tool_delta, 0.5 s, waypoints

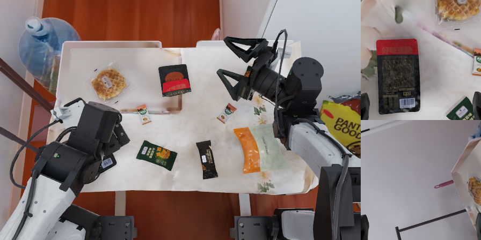R 97 669 371, -77 11 62, -8 96 -27, 97. L -202 742 206, -16 87 46, 87 -9 48, 97. Camera 864, -1 95 32, 100 1 0

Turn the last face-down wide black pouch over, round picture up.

R500500500500500500501 L490475517509494502501
